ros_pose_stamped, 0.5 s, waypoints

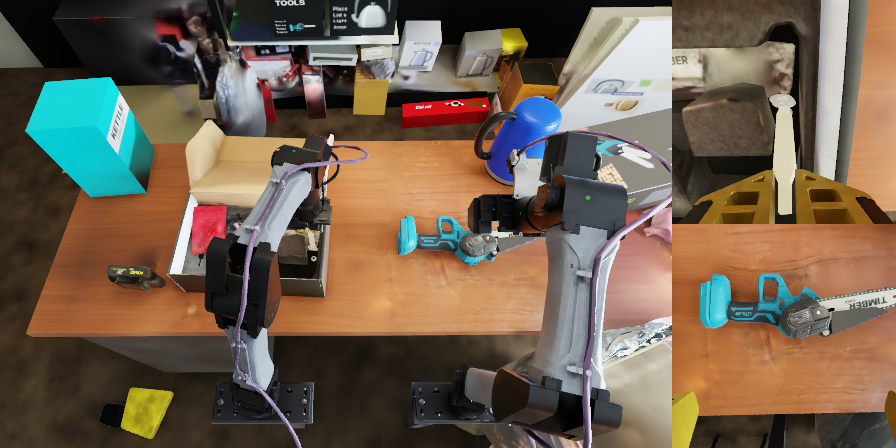R 276 -256 304, 45 1 -89, -2 -100 -2, 93. L 354 113 137, 3 1 -100, -8 -100 -1, 6. Camera -83 35 923, 49 2 -87, 0 -100 -2
right_pose: {position: {x: 0.2755, y: -0.2562, z: 0.3045}, orientation: {x: -0.973, y: 0.012, z: -0.231, w: 0.006}}
right_gripper: {position: 0.0930}
left_pose: {position: {x: 0.3535, y: 0.1125, z: 0.1368}, orientation: {x: -0.999, y: 0.039, z: -0.017, w: 0.004}}
left_gripper: {position: 0.0059}

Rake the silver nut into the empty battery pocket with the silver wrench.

right_pose: {position: {x: 0.2755, y: -0.2562, z: 0.3047}, orientation: {x: -0.973, y: 0.013, z: -0.231, w: 0.006}}
left_pose: {position: {x: 0.3268, y: 0.1108, z: 0.1298}, orientation: {x: -0.998, y: 0.068, z: -0.001, w: 0.002}}
left_gripper: {position: 0.0000}
